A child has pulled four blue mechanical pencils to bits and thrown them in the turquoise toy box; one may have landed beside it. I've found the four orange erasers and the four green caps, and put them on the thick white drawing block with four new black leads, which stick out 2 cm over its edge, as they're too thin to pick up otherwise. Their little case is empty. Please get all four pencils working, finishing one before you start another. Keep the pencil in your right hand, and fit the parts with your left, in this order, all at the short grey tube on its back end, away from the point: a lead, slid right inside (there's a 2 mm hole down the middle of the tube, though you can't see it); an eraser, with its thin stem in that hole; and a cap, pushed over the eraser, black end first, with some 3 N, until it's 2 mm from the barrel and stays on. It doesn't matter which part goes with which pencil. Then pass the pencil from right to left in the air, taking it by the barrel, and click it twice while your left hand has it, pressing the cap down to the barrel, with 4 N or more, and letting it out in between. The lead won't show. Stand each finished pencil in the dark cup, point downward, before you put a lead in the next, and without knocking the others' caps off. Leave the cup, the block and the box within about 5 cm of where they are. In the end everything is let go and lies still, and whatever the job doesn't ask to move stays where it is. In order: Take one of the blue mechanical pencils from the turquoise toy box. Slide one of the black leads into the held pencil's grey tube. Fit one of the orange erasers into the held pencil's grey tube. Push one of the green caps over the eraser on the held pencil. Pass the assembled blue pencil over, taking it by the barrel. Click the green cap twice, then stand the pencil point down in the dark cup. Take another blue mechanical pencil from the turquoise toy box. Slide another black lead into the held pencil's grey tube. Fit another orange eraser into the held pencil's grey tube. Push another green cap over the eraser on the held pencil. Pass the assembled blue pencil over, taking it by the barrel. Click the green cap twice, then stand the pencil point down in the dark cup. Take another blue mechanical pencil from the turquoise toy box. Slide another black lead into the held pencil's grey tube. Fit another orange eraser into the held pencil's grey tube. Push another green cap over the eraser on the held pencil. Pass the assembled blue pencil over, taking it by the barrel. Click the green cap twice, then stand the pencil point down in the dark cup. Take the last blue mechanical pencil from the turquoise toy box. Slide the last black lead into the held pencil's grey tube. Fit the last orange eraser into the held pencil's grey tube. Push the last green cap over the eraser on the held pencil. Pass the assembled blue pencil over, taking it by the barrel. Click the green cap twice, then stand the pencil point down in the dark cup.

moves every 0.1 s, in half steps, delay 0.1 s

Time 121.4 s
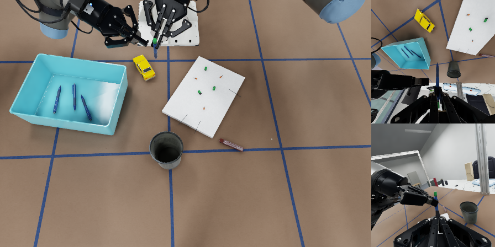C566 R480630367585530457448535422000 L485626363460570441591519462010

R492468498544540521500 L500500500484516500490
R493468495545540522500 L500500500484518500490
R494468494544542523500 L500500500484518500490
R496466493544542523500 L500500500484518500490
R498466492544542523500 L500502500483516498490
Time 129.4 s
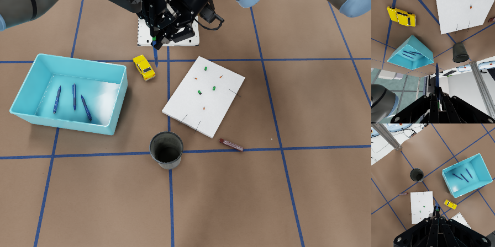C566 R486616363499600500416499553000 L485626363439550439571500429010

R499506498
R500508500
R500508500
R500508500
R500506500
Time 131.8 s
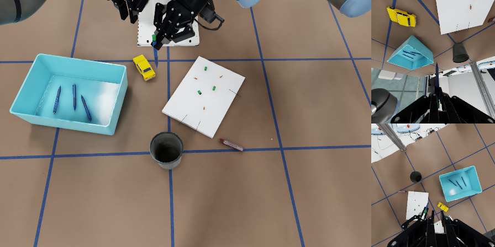C566 R473604362499600501409499541022 L485626363439551439571500429010

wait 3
R498508497500498500500
R491532489500490500500
R475570477500480500500
R455614466500466500500
R431656457500452500500
R404692454500440500500
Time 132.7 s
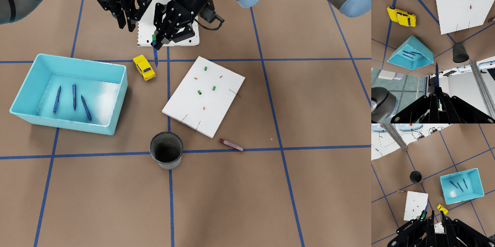C566 R471611359499600500406499535022 L485626363439551439571500429010

R375718457500430500500
R395674471500444500500
R374682478500440500500
R357684488501436502500
R331694496501430502500
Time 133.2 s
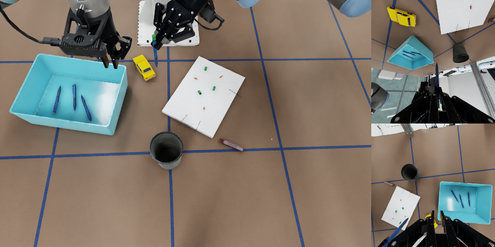C566 R455639353500600500400500504022 L485626363439551439571500429010

R362652501501444502500
R351646510501444502500
R349632518500446500500
R346624525500446500500
R358606527500452500500
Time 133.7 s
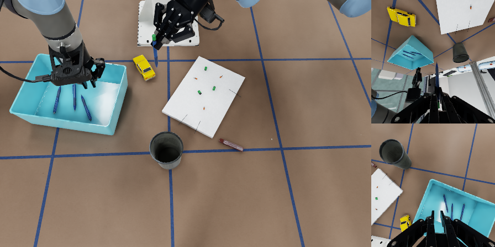C566 R433662353499600500404499473022 L485626363439551439571500429010

R388580526500462500500
R423552519500474500500
R454532513500484500500
R476518507501492502500
R489510504
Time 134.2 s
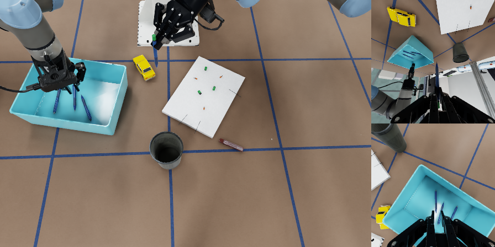C566 R417673356500600500410500456022 L485626363439551439571500429010

R495506503
R497504502
R497504502
hold
hold
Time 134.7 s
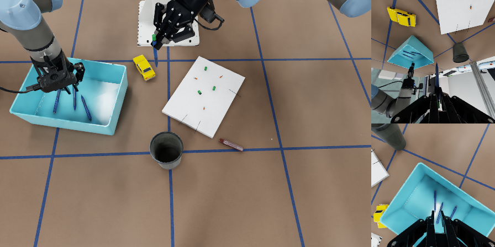C566 R416674356499600500411499455022 L485626363439551439571500429010

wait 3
L497510490
L489532460503502494490
L480564414508504486490
L479592360515506478490
L486610309520504470490
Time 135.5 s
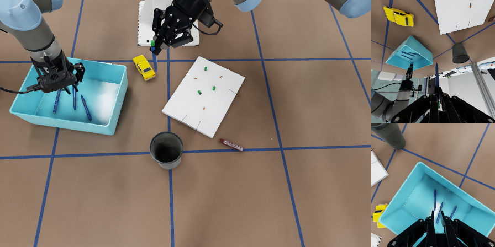C566 R416675356499600500411499455022 L484630358440553440570500429010

L504614269527502466490
L510586309522500474490
L527570299525498476490
L541550303527496479490
L548534312527496482490
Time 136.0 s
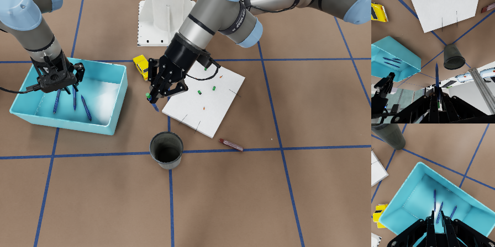C566 R416675356499600500411499455022 L483645329448568448569497428010

L546520344523496484490
L534510392516496491490
L523502436510498494490
L512500465505498497490
L506500483
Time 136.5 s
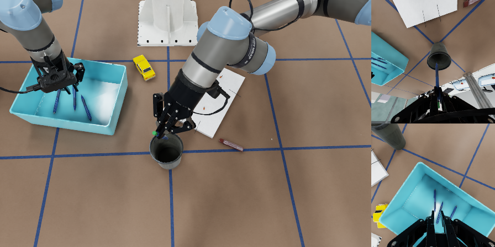C566 R416675356499600500411499455022 L489648309454576454570500429010

L504500491
L501500495
hold
hold
hold
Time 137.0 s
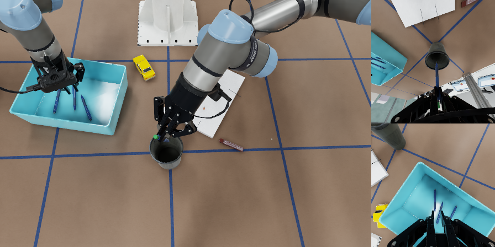C566 R416675356499600500411499455022 L490648307455577455571500429010

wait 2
L497538499
L496622498
L501706502
L502728508
L506684510
L504622511
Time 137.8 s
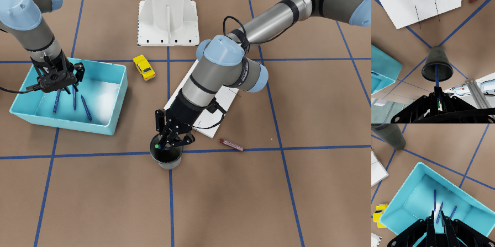C566 R416674356499600500411499455022 L490667306455577455571500429010

L503568510
L500534507
L499516505
L498508504
L497504502
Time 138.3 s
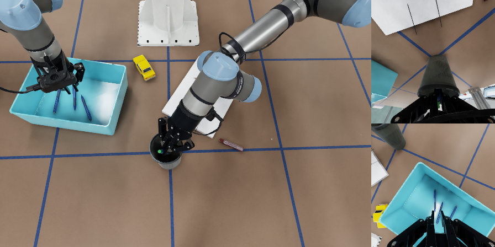C566 R416674356499600500411499455022 L490679307455577455571500429010

L498500501
hold
hold
hold
L500498500500500500514
L500496500500500500510
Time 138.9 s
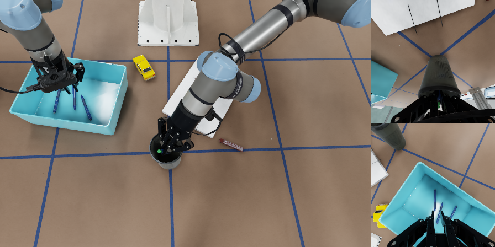C566 R416674356499600500411499455022 L490679307454577455571500429010

L500498500500500500510
L502498499500500500510
hold
hold
L511470507
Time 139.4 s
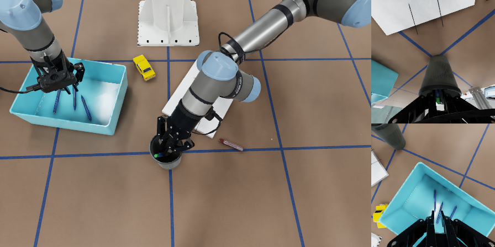C566 R416674356499600500411499455022 L490679308454577455571500429020

L521440516
L528410525
L535392533
L539386563512496489500
L543388593523494480500
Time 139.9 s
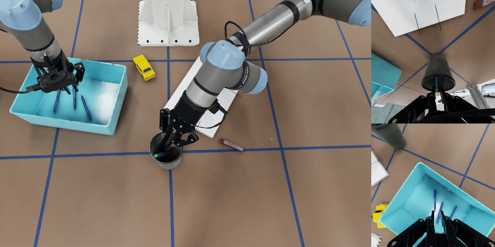C566 R416674356499600500411499455022 L492669310454577455571500429020

L545390622536490470500
L546392640542490464500
L536420613534490471500
L527446582525494479500
L515468547514496488500
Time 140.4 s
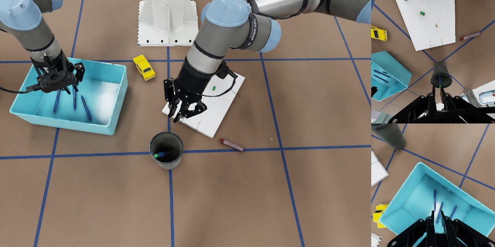C566 R416674356499600500411499455022 L498654326468589467574501432020

L507482524506498494500
L503492510
L500496504
hold
hold
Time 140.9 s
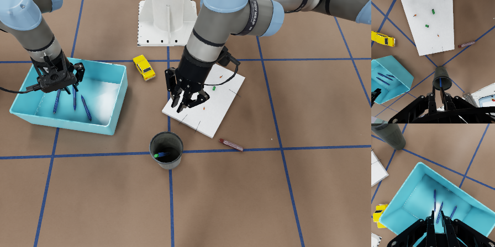C566 R416674356499600500411499455022 L500651331472591470575501434020

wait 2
L498524501505500497500
L498582508515498487500
L500656521530494476500
L507724540543490463500
L515762558553488455500
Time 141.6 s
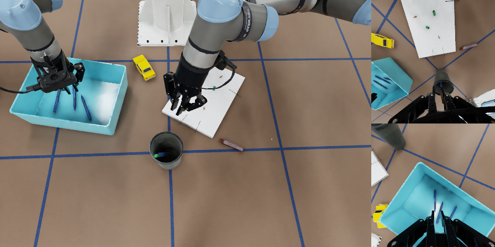C566 R416674356499600500411499455022 L500659331476594475575501434020

L517712553543490463500
L521694560540490465500
L519648553532492472500
L516604539523494480500
L512566528514496488500
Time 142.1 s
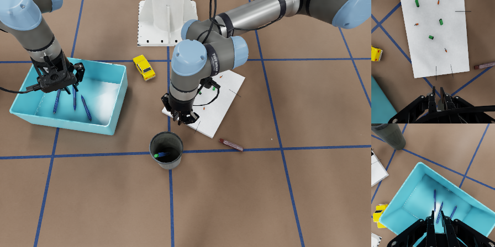C566 R416674356499600500411499455022 L502690339495600495579501439020

L507536517508498493500
L505518509
L503508505
L502504503
hold
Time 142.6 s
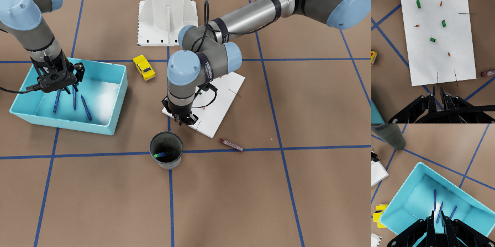C566 R416674356499600500411499455022 L503696341499600500580500440020

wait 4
R502530499
R504594500
R505658504
R503676510
R501642509
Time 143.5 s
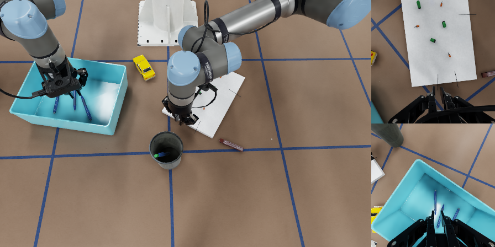C566 R417683356499600500411499455022 L503697342500600500580500440020

R499596510
R497554506
R499528505
R498514504
R499508503
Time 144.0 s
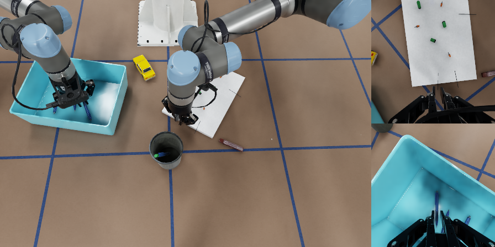C566 R417697357499600500411499455022 L503697342500600500580500440020

R498504501
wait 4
R500500500 L501502497
R500502500 L501504497
L501506497
R500506500 L501508497
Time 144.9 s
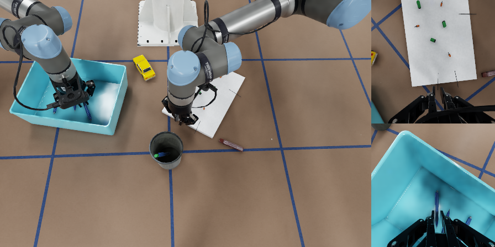C566 R417698357499600500411499455022 L503697342500600500580500440020

R500506500500502500500 L498508497
R500508500 L498508497
R501508502 L496506498
R503508501 L496506498
R503508501 L496506498
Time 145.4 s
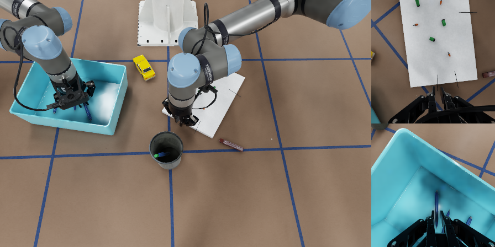C566 R417699357499600500410499456022 L503698341500600500580500440020

R502508499 L496506498
R502508499 L496506498
R502508499 L496506500
R503508501 L496506500
R504508500 L496506500
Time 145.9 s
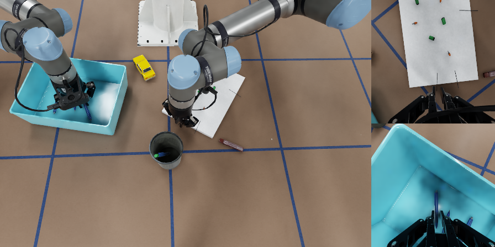C566 R416700357499600500410499456022 L503699341500600500580500440020

R504508500 L496506500
R504508500 L495508503
R504506500 L495508503
R504506500 L495508503
R504506500 L495508503
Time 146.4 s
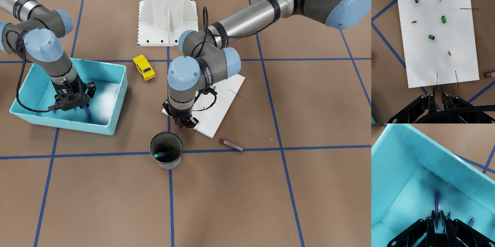C566 R416702357499600500410499456022 L503700341500600500580500440020

R503508501 L495508503
R503508501 L497508502
R502506499 L497506502
R503504498 L497504502
R503502498 L495502503
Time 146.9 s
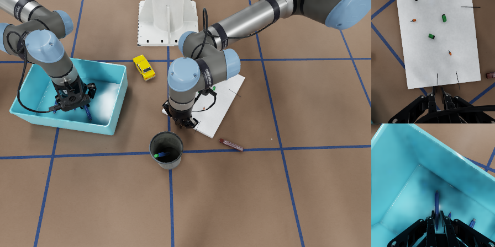C566 R416703357499600500410499456022 L503701341500600500580500440020

L495500503
R504500500 L495500503
L497500502
hold
hold
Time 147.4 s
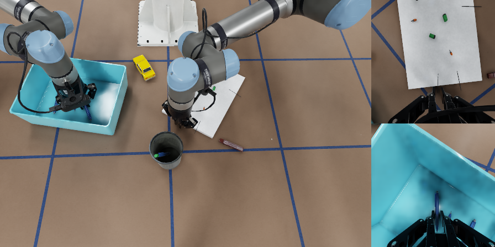C566 R417703357499600500410499456022 L503702341500600500580500440020

hold
R500500500500500500478 L502500499500500500480
R500500500500500500478 L502500499500500500480
R498500501500500500478 L502500499500500500480
hold
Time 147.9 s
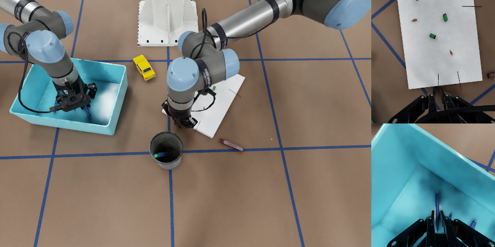C566 R417703357499600500410499456016 L502702341500600500580500440012

R498500501500500500490 L502500499500500500495
R498500501500500500491
R498500501500500500491
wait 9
R502476499 L498464501496494505500
R502454499 L497430499491488512500
R501432497 L497400502485480522500
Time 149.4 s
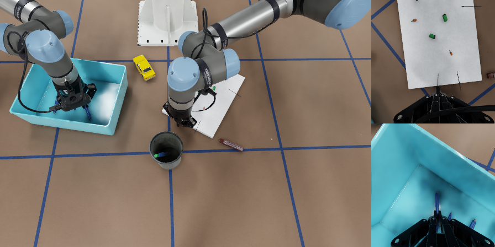C566 R417702358499600500410499456009 L503701341499600500580501440000

R498416497 L498380501480474530500
R498408497 L495368503479470535500
R496404498 L493362504476468539500
R497404499 L492356507476466542500
R497402499 L489354509474464543500
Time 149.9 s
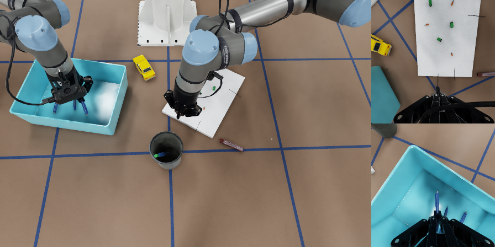C566 R417690358499600500410499456009 L502683341485598489587508451000

R499402498499500494491 L487352510474464543500
R499402498498500489491 L484350512474464543500
R528402505495500475491 L481354516474464543500
R554402510492498463491 L478356518474466543500
R586402517488498451491 L474362520474466543500
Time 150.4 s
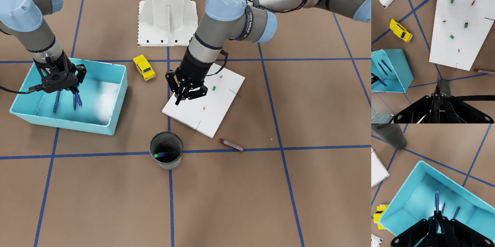C566 R418676358504600499410503456009 L500661342467590471591522465000

R605400522487496443491 L473366521475466545500
R618400524485496439491 L470376520475466545500
R624398527485496435491 L468382521475464545500
R625398529485496435491 L456390521477468541500
R626398531485494435491 L448394521480470537500
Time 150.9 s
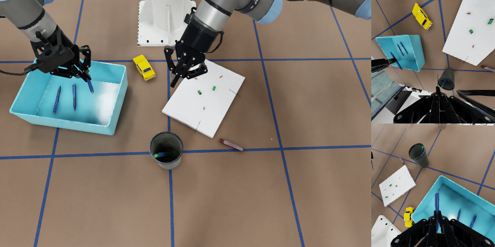C566 R434661361532594493415525454009 L496642345455576453590539478000

R595422524489496449491 L457422518486478527500
R563446517493496465491 L469446514489486518500
R534470510495498480491 L480468509494492510500
R516486504498500489491 L489484504497496506500
R505494501 L492492502
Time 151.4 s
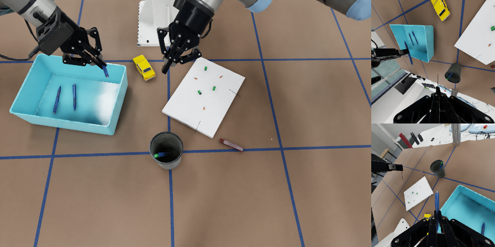C566 R447650364554583489424542450009 L491631347452566443586549484000

L495494503
L497496502
hold
hold
hold
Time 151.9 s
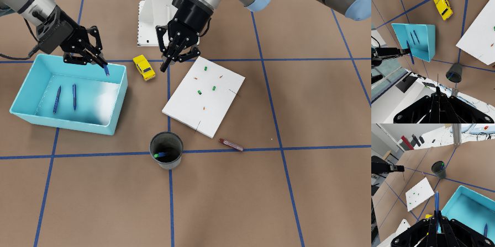C566 R447650364556582489425544450009 L490630347451565442585550484000

hold
R512504500499498498491
R542506501495496491491
R586510505490494478491
R635508514485494462491
R672504525484494449491
R692496539485494439491
R689488550489496437491
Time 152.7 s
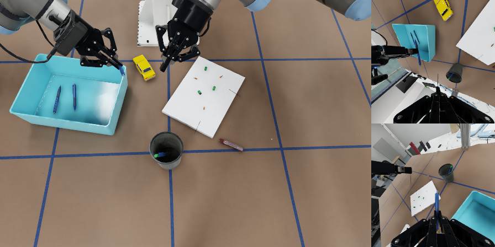C566 R461651365566574486432550446009 L490630347451565442585550484000

R668482555493498440491
R629480547495498452491
R586484536497500467491
R550488522500500479491
R526492513500500488491
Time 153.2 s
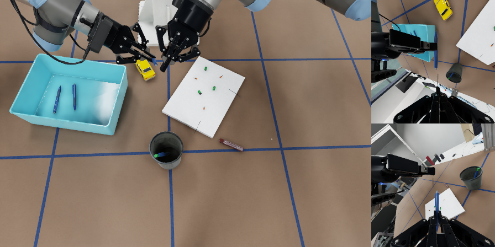C566 R483650372583553484449564443009 L490630347451565442585550484000

R513494506
R509496504
R506496503
R505498501
hold
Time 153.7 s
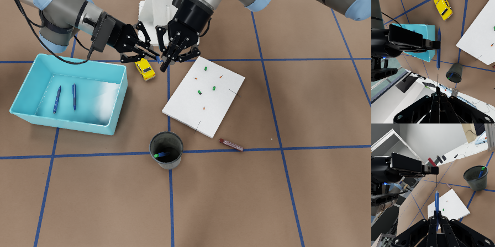C566 R486649373585550484451566443009 L490630347451565442585550484000

hold
hold
hold
hold
L499502503
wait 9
L501500502
L500502504
L500502504
L500502504
L500504504
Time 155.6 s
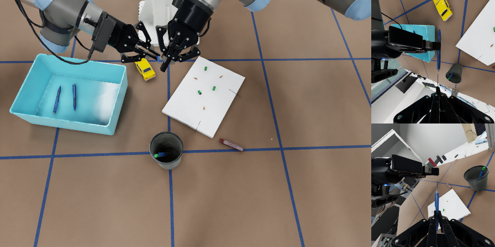C566 R486649373585550484451566443009 L490631348451565442585550484000

L500504504
L499504505
L499504505
L499504505
L499504505
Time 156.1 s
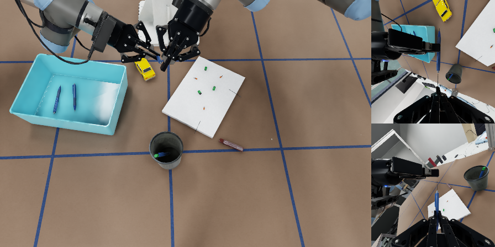C566 R486649373585550484451566443009 L490632349451565442585550484000

L499504505
L497504506
L497504506
L499504505
L499502505
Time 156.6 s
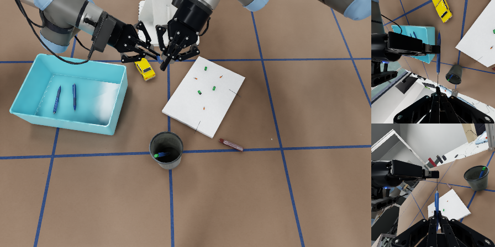C566 R486649373585550484451566443009 L490632350451565442585550484000

L499502503
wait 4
L497508511
L493524532
L490532543
L492528537
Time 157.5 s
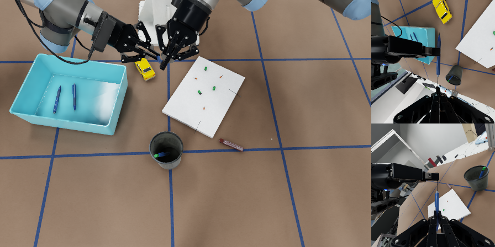C566 R486649373585549484451566443009 L489634352451565442585550484000

L494520526
L497510515
L498504508
hold
hold
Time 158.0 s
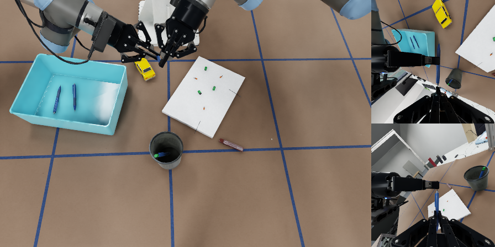C566 R486649373585549484451566443009 L488637356451565442585550484000

hold
hold
hold
hold
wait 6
L500502500500500500520
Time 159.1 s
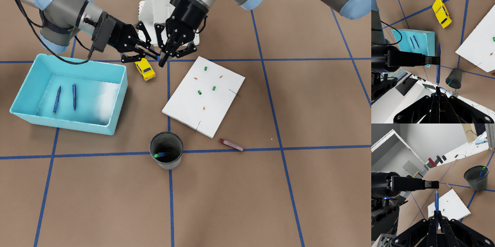C566 R486649373585550484451566443009 L488636356451565442585550484000

L501502502500500500520
L501502502500500500520
L501500502500500500519
L517478513500500500505
L532454523
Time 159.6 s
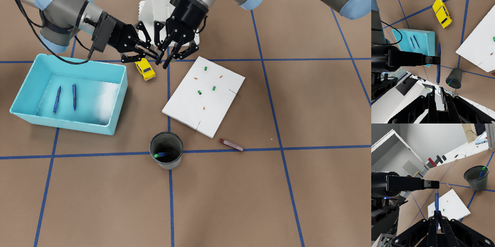C566 R486649373585550484451566443009 L488636356451565442585550484020

L548432535
L558418540
L547434533
L535454524
L520474514
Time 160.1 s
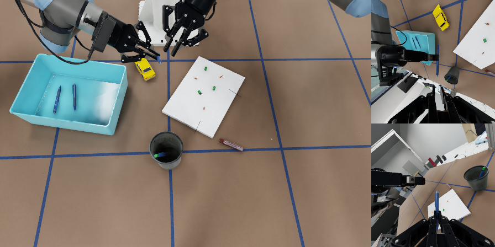C566 R486649373585550484451566443009 L494627360451565442585550484020

L511486507
L505494504
hold
hold
hold
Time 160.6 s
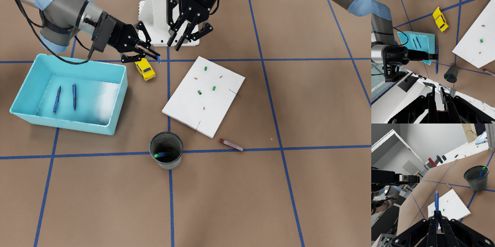C566 R486649373585550484451566443009 L496624361451565442585550484020

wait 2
L500522496503502494500
L505578488510508478500
L517656478523514459500
L543734466537520439500
L541704471532516447500
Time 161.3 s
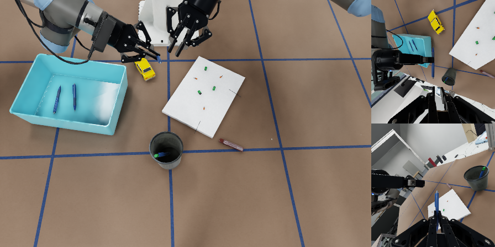C566 R486649373585549484451566443009 L497633360455571446589543484020

L570742469545518439500
L601758471557516435500
L588706477548512447500
L612712481558510445500
L623692489561506450500
